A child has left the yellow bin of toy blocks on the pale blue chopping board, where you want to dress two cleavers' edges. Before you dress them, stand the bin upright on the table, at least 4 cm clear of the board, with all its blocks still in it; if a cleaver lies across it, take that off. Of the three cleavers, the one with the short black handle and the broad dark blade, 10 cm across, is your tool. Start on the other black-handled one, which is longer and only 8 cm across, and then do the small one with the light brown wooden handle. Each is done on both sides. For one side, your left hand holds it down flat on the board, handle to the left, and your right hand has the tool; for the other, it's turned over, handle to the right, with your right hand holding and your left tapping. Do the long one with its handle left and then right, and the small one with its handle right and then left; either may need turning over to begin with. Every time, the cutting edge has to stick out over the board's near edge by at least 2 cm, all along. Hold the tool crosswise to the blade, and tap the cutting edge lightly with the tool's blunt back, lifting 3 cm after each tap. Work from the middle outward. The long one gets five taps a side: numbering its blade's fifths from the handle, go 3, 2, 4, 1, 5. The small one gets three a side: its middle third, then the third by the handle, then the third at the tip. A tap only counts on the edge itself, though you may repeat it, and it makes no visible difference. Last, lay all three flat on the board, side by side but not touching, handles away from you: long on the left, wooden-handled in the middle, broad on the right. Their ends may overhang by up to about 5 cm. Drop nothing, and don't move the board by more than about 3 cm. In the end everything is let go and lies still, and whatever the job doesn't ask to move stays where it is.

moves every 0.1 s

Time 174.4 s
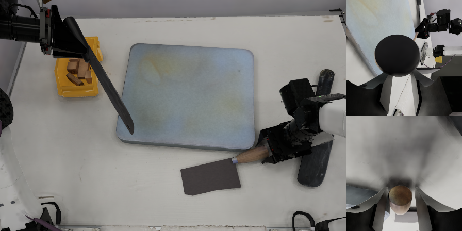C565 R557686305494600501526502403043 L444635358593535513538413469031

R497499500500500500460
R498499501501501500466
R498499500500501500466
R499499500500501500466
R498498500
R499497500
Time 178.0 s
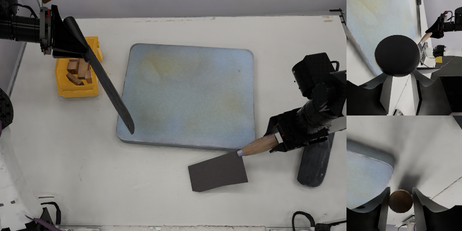C565 R556664305494600501526503403035 L444635358593535513538413469031

R506526475499513496490
R509534470499517495490
R510537473500517495490
R511539478500517494490
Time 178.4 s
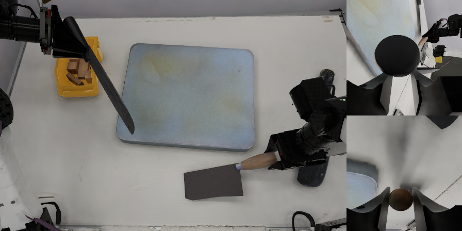C565 R557672295495600498514499401036 L444635358593535513538413469031

R511538489501513494490
R512536496502509495490
R512530502503506495490
R512528503503505495490
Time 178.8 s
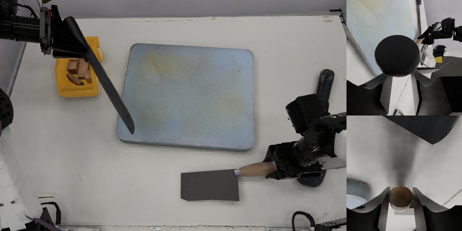C565 R557681293495600498509499400035 L444635358593535513538413469031

R511523502502504495490
R511520501502504495490
R511515500501504495490
R511512499501504495490
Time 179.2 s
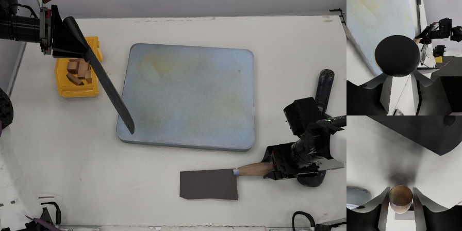C565 R557684294495600500508500400035 L444635358593535513538413469031

R511509498500504495524
R511509496500504495524
R511509495499504495523
R511509494499504495500
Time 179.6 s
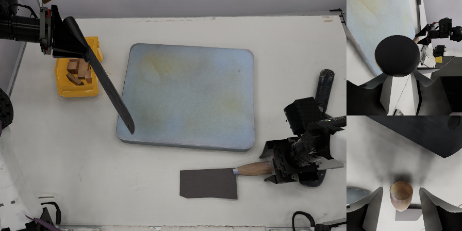C565 R558685295496600501507501400058 L444635358593535513538413469031

R510508494499503495500
R508506496499502496500
R505503498
R495499500
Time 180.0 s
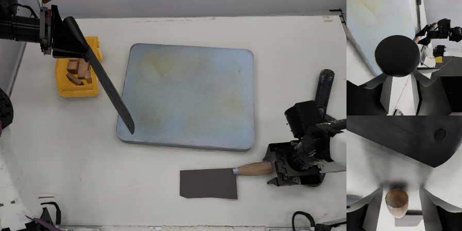C565 R560686293499600500505500400058 L444635358593535513538413469031

R487498499
R482497498
R483496498
R486497500
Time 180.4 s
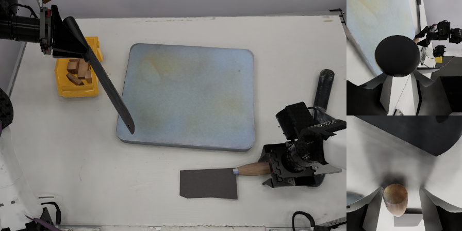C565 R557686293500600501505501400058 L444635358593535513538413469031

R488497502
R487497502
R486498503
R486497504
